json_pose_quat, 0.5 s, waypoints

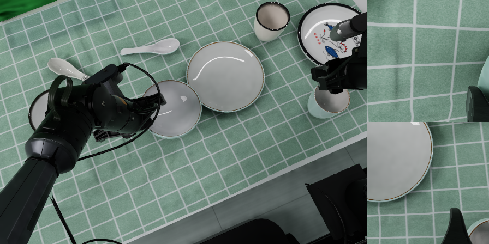R 241 -294 149, 51 8 -86, 0 -100 -10, 39. L 303 53 68, 7 -32 -95, 6 -94 32, 10. Camera 94 54 681, 28 -11 -95, -38 -92 0
{"right": {"position": [0.241, -0.294, 0.149], "rotation": [0.047, -0.963, 0.014, -0.265], "gripper": 0.039}, "left": {"position": [0.303, 0.053, 0.068], "rotation": [0.163, 0.986, 0.035, 0.030], "gripper": 0.010}}

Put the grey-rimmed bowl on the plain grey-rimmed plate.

{"right": {"position": [0.326, -0.278, 0.094], "rotation": [0.191, -0.977, 0.047, -0.078], "gripper": 0.024}, "left": {"position": [0.349, -0.088, 0.072], "rotation": [0.164, 0.986, 0.015, 0.035], "gripper": 0.000}}
